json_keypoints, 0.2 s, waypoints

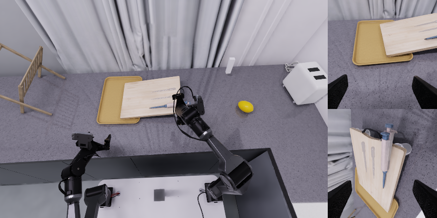R 365 -120 194, 67 14 -73, -71 -15 -68, 99. L 240 273 163, 86 -14 -50, -17 -99 -1, 99. Camera -100 -40 950, 52 -1 -86, -4 -100 -1
{"right": {"points": [284.7, -136.4, 282.0, 407.4, -110.8, 235.0, 322.7, -128.7, 153.8]}, "left": {"points": [137.7, 290.2, 222.7, 230.1, 214.2, 162.5, 250.5, 331.7, 163.5]}}

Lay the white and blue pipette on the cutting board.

{"right": {"points": [286.3, -135.6, 280.6, 408.9, -110.3, 232.8, 323.3, -128.3, 152.0]}, "left": {"points": [137.6, 290.2, 222.9, 230.0, 213.7, 162.8, 250.6, 331.7, 163.6]}}
